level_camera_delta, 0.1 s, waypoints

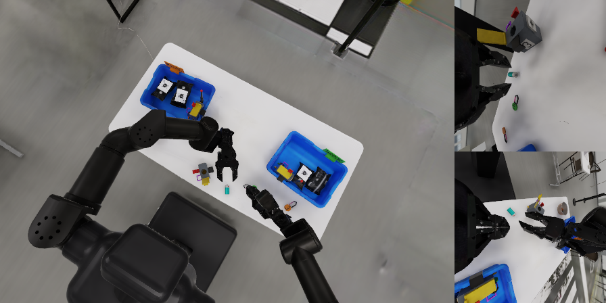R 93 1030 12, -45 73 51, 76 0 65, 0. L -4 1085 64, 2 82 -58, 100 0 4, 45. Camera 1152, 0 98 17, 100 0 0

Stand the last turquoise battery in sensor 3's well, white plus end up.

R500500500500500500500 L498504484499500500499
